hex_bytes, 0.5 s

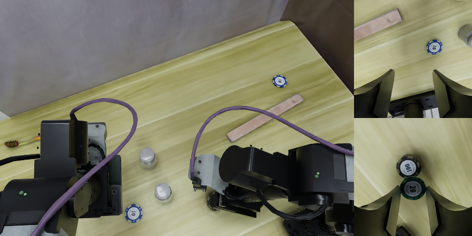R 113 642 124, -48 87 8, 15 0 99, 39. L -151 582 103, -2 95 33, 100 0 4, 60. Camera 702, 0 90 43, 100 0 0

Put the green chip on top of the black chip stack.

8C37BF8988017FE802B328008008008008008004FD
